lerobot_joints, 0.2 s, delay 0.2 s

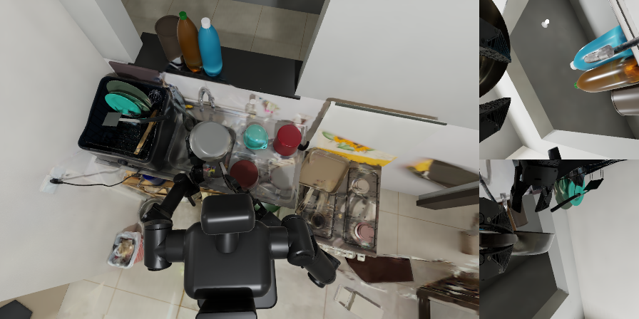R joints 28 -32 36 -126 79 2 -35, 288 15 415, 71 57 41, -22 -38 90, 15. L joints -18 23 -38 -66 151 52 -64, 505 152 431, 67 -8 74, -14 96 23, 49. Camera 20 -44 1450, 32 0 -95, -3 -100 -1
{"right_j1.pos": 28.4, "right_j2.pos": -31.5, "right_j3.pos": 36.3, "right_j4.pos": -125.5, "right_j5.pos": 79.3, "right_j6.pos": 1.8, "right_j7.pos": -34.9, "right_grip.pos": 16, "left_j1.pos": -17.9, "left_j2.pos": 23.3, "left_j3.pos": -37.9, "left_j4.pos": -66.0, "left_j5.pos": 151.1, "left_j6.pos": 51.5, "left_j7.pos": -64.1, "left_grip.pos": 52}

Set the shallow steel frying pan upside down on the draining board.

{"right_j1.pos": 36.1, "right_j2.pos": -33.5, "right_j3.pos": 34.1, "right_j4.pos": -124.0, "right_j5.pos": 81.2, "right_j6.pos": 7.0, "right_j7.pos": -40.0, "right_grip.pos": 0, "left_j1.pos": -11.6, "left_j2.pos": 32.0, "left_j3.pos": -37.4, "left_j4.pos": -78.1, "left_j5.pos": 166.1, "left_j6.pos": 45.6, "left_j7.pos": -50.4, "left_grip.pos": 53}
